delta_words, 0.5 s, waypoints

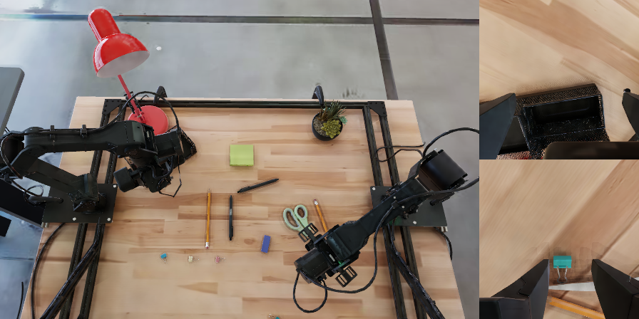R 232 999 145, 1 100 1, -62 0 79, 31. L -245 917 363, 1 100 1, -87 1 -49, 79. Camera 1029, 0 91 41, 100 0 0

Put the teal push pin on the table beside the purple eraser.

R right 3 down 6 near 5 cw 2 close 1 L open 1
